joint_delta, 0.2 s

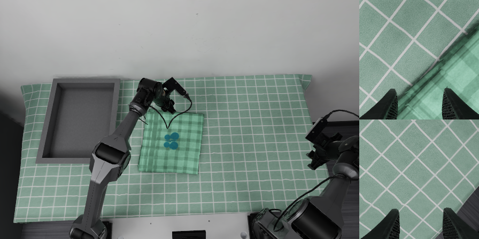R joints -45 83 -62 11 63 -95, 229 -475 170, 25 -2 -97, 68 -70 19, 36. L joints -26 136 -125 -8 67 29, 479 34 86, 20 -20 -96, -79 -62 -4, 35. Camera 13 3 1046, 38 -2 -93, -5 -100 0

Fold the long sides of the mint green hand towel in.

R500500500500500500499 L533489517465527470499
